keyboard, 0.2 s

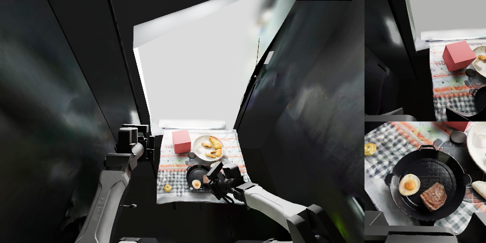R 171 823 317, -47 77 44, 68 -1 74, 45. L -172 606 387, 4 66 75, 100 1 -6, 74. Camera 853, 0 72 70, 100 0 0

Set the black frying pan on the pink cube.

R> f1
